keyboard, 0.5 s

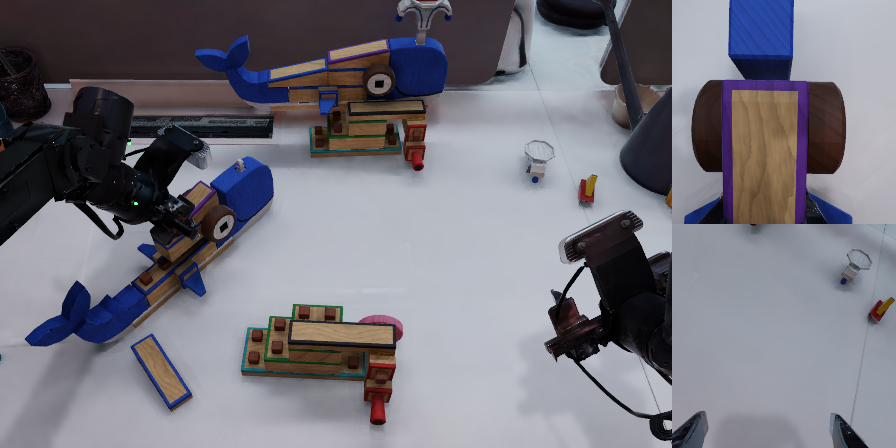R 283 535 360, -12 59 80, 89 -29 35, 60. L -200 595 504, 32 86 40, 78 0 -62, 31. Camera 707, 1 77 64, 100 -1 0

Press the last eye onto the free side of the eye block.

R> d29 f2 s13 k10 e9 j6 x1 L> d1 f1 x13
